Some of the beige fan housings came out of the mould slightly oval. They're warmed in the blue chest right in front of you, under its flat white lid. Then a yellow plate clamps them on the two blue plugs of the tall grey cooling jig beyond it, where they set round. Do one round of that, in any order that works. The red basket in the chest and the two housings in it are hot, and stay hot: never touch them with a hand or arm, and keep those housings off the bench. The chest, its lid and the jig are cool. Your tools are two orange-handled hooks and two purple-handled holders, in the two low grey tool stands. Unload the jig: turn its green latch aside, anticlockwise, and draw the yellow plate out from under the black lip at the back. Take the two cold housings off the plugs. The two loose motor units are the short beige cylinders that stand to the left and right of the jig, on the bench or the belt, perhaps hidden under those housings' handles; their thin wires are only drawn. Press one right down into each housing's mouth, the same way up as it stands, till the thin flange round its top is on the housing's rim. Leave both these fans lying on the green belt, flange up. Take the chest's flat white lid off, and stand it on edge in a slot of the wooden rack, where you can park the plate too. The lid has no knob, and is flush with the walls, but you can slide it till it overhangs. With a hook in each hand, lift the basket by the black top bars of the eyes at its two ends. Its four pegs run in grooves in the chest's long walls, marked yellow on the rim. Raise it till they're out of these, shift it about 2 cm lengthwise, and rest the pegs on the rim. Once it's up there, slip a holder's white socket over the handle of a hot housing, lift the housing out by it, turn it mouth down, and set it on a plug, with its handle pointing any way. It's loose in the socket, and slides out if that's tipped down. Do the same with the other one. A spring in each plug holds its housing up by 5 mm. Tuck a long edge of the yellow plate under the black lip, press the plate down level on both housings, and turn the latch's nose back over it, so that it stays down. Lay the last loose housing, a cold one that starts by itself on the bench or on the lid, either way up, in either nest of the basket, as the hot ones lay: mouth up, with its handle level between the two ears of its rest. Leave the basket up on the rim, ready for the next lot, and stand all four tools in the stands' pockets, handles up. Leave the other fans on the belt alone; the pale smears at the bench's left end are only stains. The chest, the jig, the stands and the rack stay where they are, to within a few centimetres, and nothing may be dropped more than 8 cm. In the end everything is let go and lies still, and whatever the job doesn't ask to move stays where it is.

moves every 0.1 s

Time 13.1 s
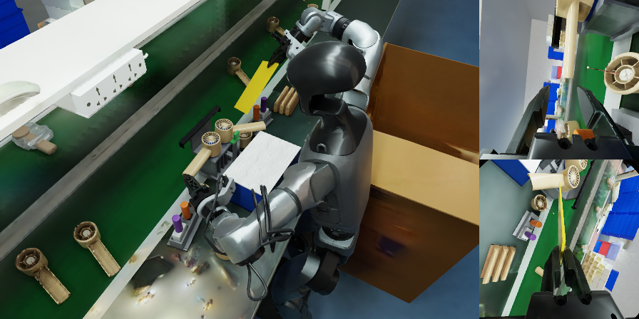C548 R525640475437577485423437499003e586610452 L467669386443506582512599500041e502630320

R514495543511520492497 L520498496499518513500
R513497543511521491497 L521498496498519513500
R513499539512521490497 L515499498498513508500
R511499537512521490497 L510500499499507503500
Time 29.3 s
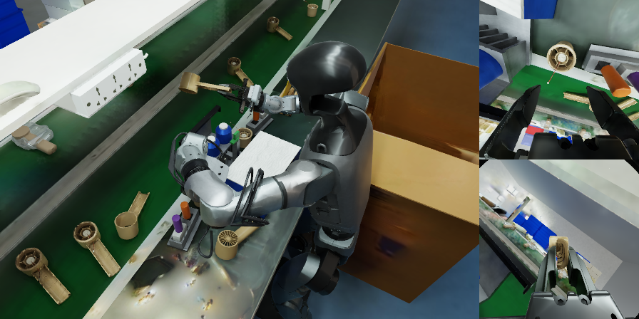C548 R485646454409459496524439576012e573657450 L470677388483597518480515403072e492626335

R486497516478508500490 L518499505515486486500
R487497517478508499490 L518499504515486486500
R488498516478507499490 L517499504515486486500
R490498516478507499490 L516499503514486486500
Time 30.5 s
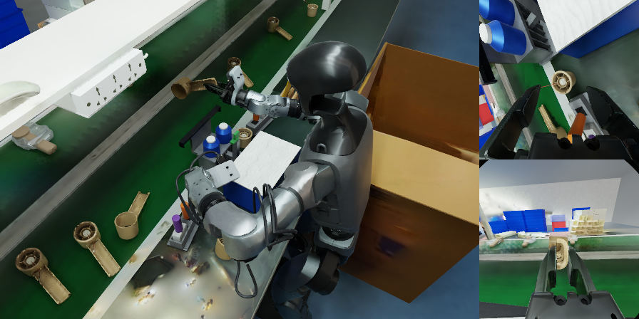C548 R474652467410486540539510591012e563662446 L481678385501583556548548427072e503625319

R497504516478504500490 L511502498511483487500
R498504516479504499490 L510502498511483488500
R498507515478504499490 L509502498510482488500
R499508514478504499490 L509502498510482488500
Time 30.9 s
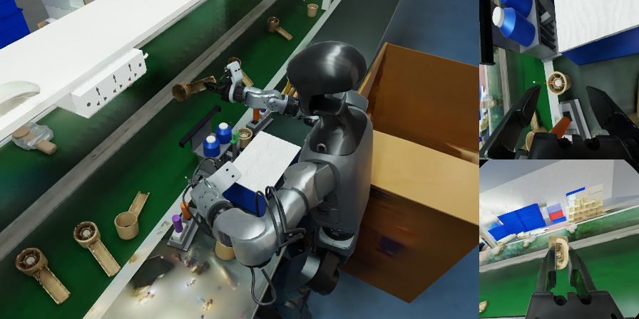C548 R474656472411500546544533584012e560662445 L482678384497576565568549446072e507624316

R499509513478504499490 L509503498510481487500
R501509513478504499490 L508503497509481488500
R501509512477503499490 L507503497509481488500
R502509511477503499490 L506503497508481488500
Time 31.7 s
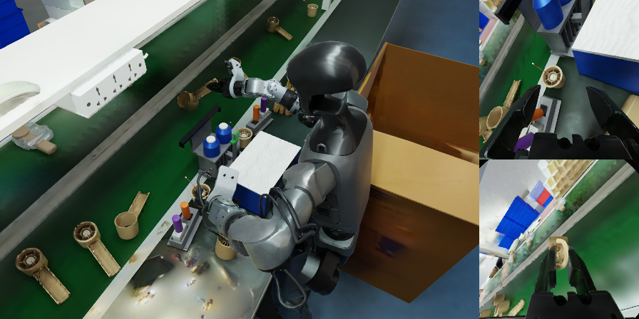C548 R476665478415529544550570550012e557661445 L484679381481564574593535494072e513621313

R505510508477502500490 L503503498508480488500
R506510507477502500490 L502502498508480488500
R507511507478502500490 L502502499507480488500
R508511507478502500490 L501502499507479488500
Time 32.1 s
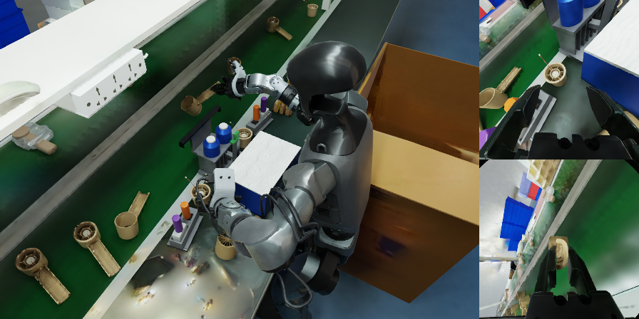C548 R478670481417541537552581527012e556660445 L483679380470560574595524519072e513621313

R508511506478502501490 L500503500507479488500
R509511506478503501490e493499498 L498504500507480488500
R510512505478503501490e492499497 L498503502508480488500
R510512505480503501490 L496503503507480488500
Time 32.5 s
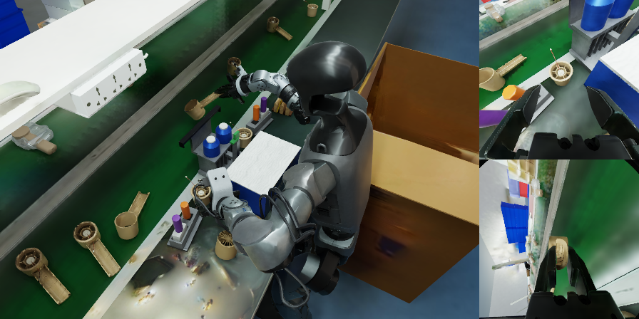C548 R482675483417549527551586500012e555660445 L480680380459558570590510543072e512622313

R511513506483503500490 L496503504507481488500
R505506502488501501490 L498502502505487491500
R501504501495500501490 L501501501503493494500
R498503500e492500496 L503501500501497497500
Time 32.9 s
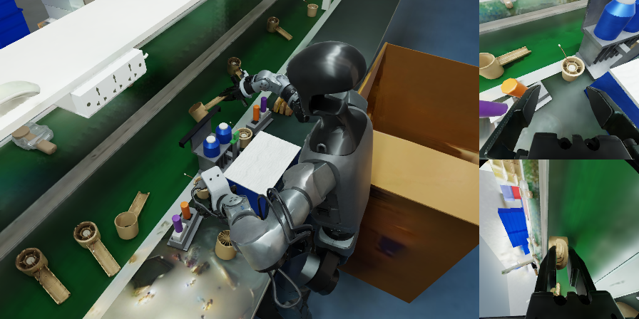C548 R484679484418552522550585486012e554659446 L479680381454558567583501556072e510623314

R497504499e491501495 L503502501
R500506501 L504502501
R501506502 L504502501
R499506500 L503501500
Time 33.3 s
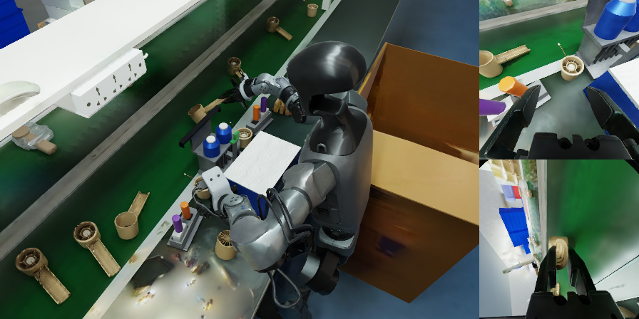C548 R484681484417552522550586486012e553659445 L479680381454559567583500556072e510623314

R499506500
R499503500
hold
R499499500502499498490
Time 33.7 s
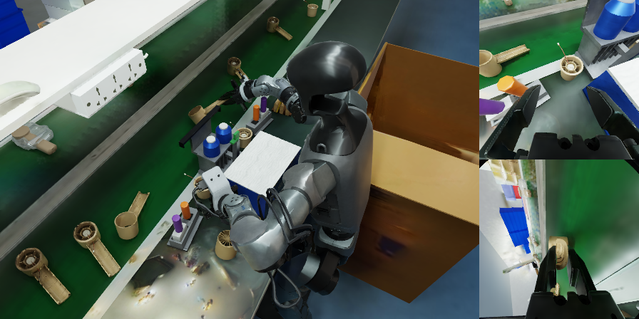C548 R484683484417551522549586486012e553659445 L479680381455559567583500556072e510623314

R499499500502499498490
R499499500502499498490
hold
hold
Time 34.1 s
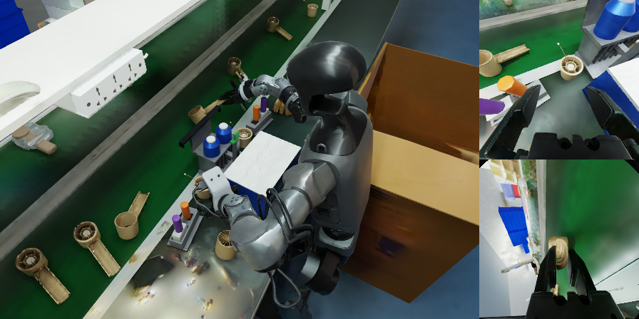C548 R484683484417552522550586487012e553659445 L479680381455559567583500556072e510623314

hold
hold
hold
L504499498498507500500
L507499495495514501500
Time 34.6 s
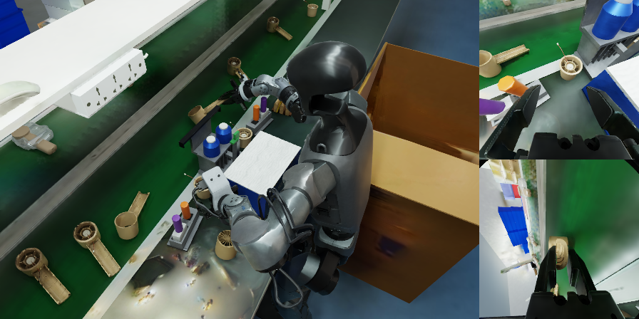C548 R483683484417552522550585487012e553659445 L480680380457559568585500553072e511623314

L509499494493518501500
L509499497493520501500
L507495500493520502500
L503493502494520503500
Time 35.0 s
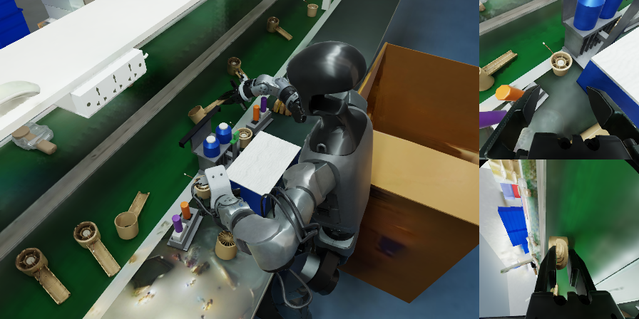C548 R483683484417552522550585488012e553659445 L483678380473563572595504532072e514620313

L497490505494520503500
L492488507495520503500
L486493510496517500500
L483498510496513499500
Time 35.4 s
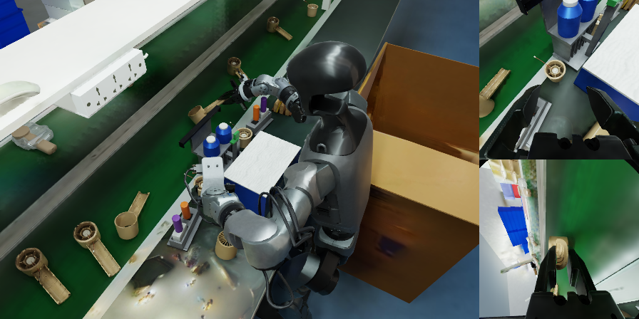C548 R483683483417552522550585488012e553659445 L482675384490566574599505509072e511622314

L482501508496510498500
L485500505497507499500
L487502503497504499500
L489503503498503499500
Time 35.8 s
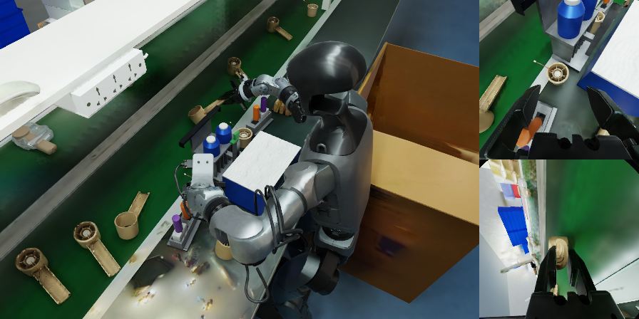C548 R483683483417552522550585488012e553659445 L478676387499569573600502500072e505624318

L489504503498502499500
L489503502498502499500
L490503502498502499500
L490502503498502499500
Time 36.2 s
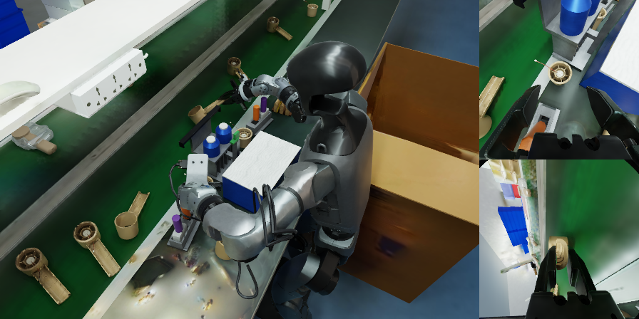C548 R483683483417552522550585488012e553659445 L476678388503570571600499497072e502626320

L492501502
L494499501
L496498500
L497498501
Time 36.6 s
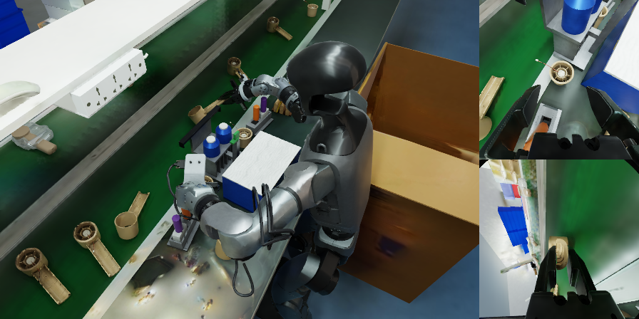C548 R483683483417552522550585488012e553659445 L475679388504571571600498496072e501627321

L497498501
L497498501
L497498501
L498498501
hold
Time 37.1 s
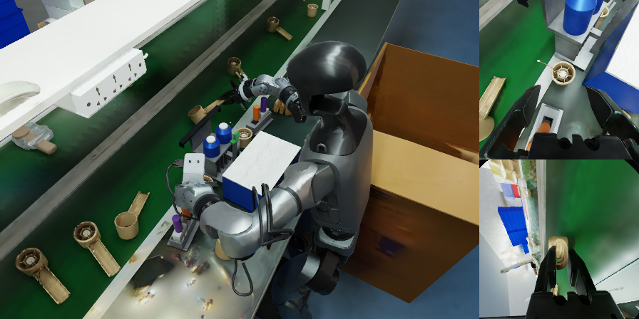C548 R483683483417552522550585488012e553659445 L474678388504571571600499496072e501627321

hold
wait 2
R500500500500500500540 L500508509
R500500500500500500540 L500516517
R499499500500500501540 L500522521
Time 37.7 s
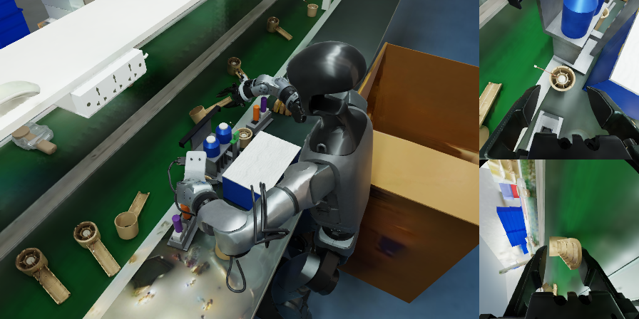C548 R484683484418553522551585488047e553659445 L475681393505570571600499495072e499629324

R499499499500500501538 L499524518
R499499499500500500524 L499521516
R500499500500500500510 L498519514
L498511507
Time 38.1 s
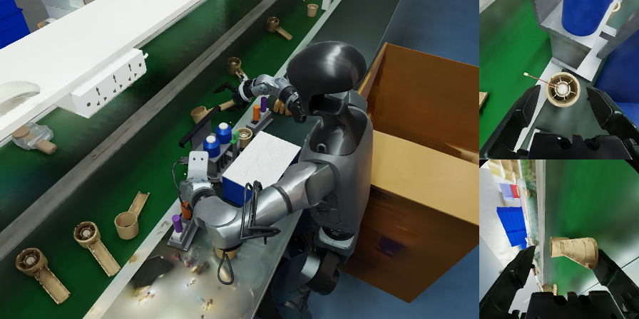C548 R484683484418553522551585488078e553659445 L475688399505571571600498495072e495633329

L498506502
R506493497499500497500 L498502499500500501460
R511488495498500494500 L499502499500500501460
R513483496498500494500 L501502499500500500460
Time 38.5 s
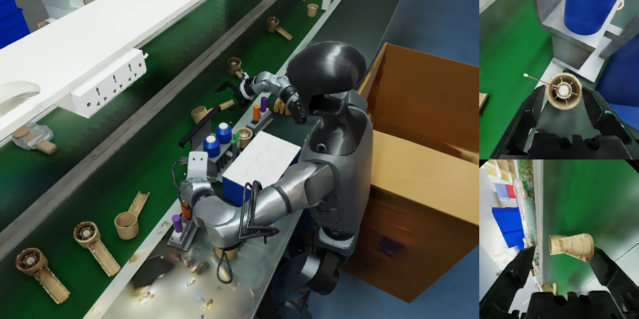C548 R486681483421557522556582487078e553660444 L475688399504571571600499495056e495634329

R512486497498500494500e492501494 L501502499500500500460
R508492497499500497500e491501494 L500502499500500500460
R507494499501500496489 L500502499500500500460
R509496501503499495489 L501502499
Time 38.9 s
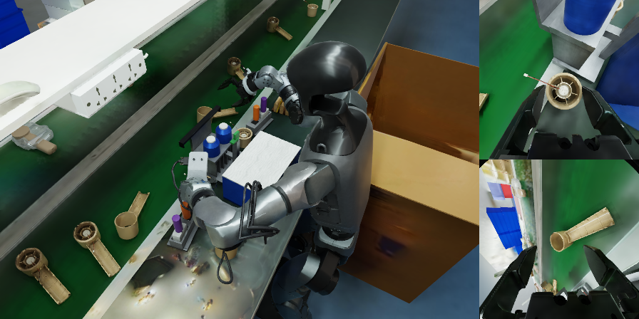C548 R489677482424561521559579486071e551660442 L475688399504570571600499495056e495634329

R507494499504498495494 L501502499
R506493497503498496500 L501502499
R504494498502499497500 L501502499
R502495497508495496500e494498498
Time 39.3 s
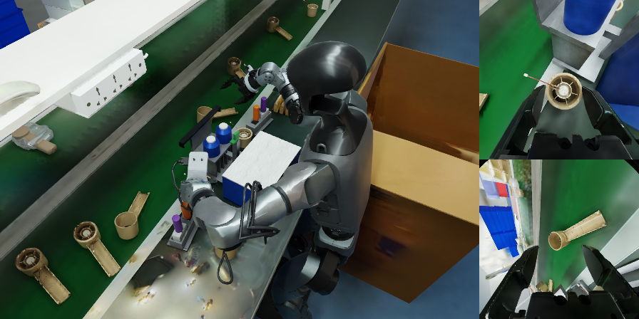C548 R491675482426564522563577490068e550660442 L475688399504570571600500495056e495634329

R502494496514491494500e495497499
R503497498512493494500
R503500500506497496500
hold
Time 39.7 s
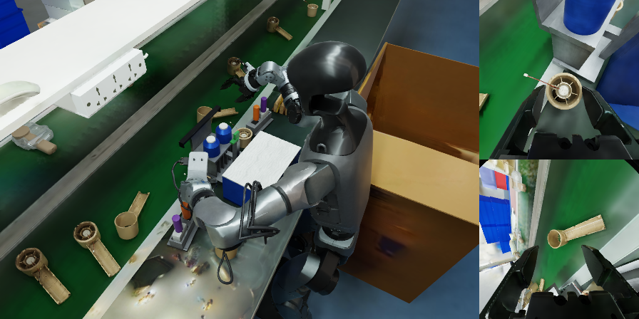C548 R491674481427564523567575503068e549660442 L475688399504570571600500495056e495634329

hold
hold
hold
hold
hold
